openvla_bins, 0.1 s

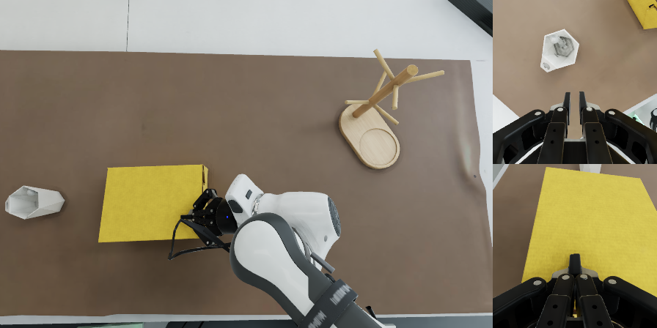R -142 127 601, -85 12 51, -3 -98 18, 0. L -560 131 480, -2 15 99, 79 61 -8, 14. Camera 751, 2 -15 -99

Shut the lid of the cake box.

128 129 130 128 128 128 0 128 128 128 128 128 128 41
